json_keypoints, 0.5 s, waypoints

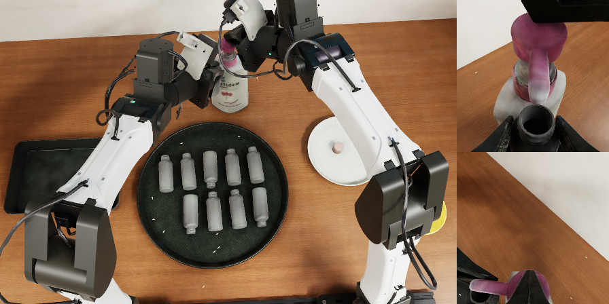R 519 3 271, 54 68 -50, 79 -62 1, 0. L 485 39 210, 63 -60 -49, -67 -74 6, 31. Camera 24 20 891, 37 0 -93, -5 -100 -2
{"right": {"points": [453.9, -78.1, 330.8, 510.7, 9.6, 270.9, 526.5, -2.8, 271.1]}, "left": {"points": [409.9, 111.5, 268.9, 468.6, 20.4, 211.5, 502.3, 57.9, 208.6]}}

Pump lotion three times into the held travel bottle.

{"right": {"points": [455.6, -79.0, 289.8, 509.1, 6.0, 223.3, 524.8, -6.7, 222.8]}, "left": {"points": [410.2, 111.3, 269.2, 478.6, 31.3, 210.7, 491.9, 46.1, 209.5]}}
